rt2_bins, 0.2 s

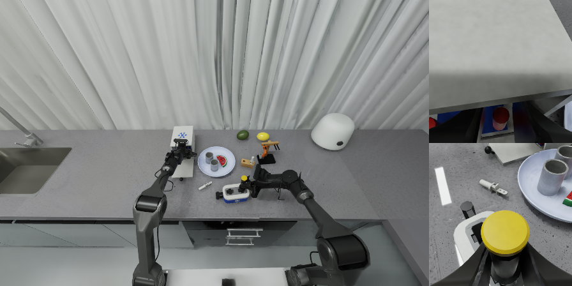R 331 -95 127, 31 75 -59, 92 -38 -1, 22. L 585 196 63, 74 -12 -66, -17 -99 -2, 24. Camera -64 31 822, 69 0 -73, -2 -100 -2

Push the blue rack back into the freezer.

0 128 128 128 128 128 128 255 128 128 129 128 127 128 179
